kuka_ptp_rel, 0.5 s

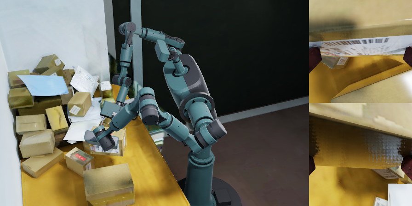R joints 45 96 119 93 -29 -16 -43, 576 31 226, 41 61 -68, 91 -25 33, 86. L joints -74 80 82 -104 -35 -44 -45, 608 145 232, -1 -59 -81, -95 26 -18, 86. Base. Head 0 72. Camera 540 1434 1350, -12 -82 -56, -99 14 0

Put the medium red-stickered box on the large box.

R: PTP_REL {A1 -3.42, A2 0.66, A3 3.57, A4 -5.80, A5 -2.44, A6 5.04, A7 -1.92}
L: PTP_REL {A1 -2.30, A2 -3.88, A3 2.66, A4 -4.83, A5 0.13, A6 3.23, A7 1.39}
